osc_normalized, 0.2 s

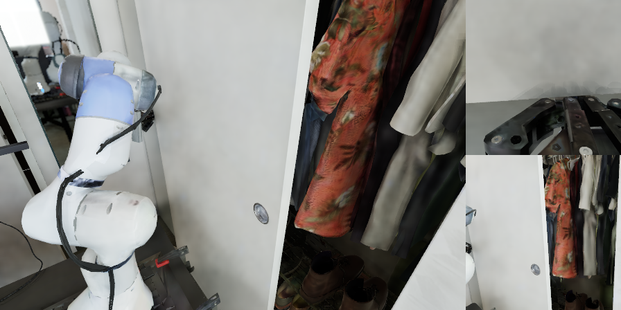R 388 679 215, 96 24 -13, -13 -2 -99, 0. Camera 8 -481 737, 48 69 -54, 82 -57 0

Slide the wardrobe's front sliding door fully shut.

[0.003, -0.159, 0.002, -0.004, 0.003, -0.001, 0.99]
